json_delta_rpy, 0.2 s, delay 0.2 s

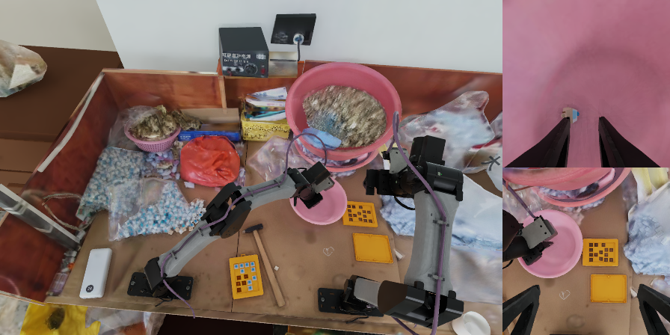R 272 -338 302, 47 3 -88, 2 -100 -2, 90. L 357 -195 38, 27 -40 -88, -83 -56 0, 25. Camera -156 23 981, 55 2 -83, 8 -100 2

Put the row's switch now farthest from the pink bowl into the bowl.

{"left": {"position": {"x": -9.0, "y": 24.7, "z": 33.4}, "rotation": {"roll": 0.7, "pitch": 0.7, "yaw": -0.6}}}
